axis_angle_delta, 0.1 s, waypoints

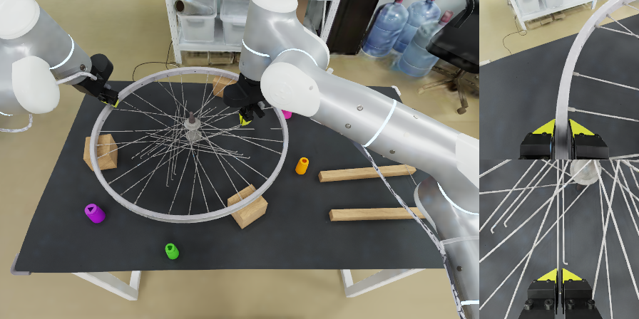R 732 -34 81, -5 12 -99, 88 47 1, 4. L 797 388 84, 32 -13 -94, -39 -92 0, 14. Camera 150 15 722, 56 -4 -83, -1 -100 4

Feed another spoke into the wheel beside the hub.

right position: -0.3 0.3 -0.7; rotation: -0.63 0.72 0.29 0.2; gripper: 0.0
left position: 0.0 -0.1 0.0; rotation: -1.00 0.00 0.05 0.2; gripper: 0.0
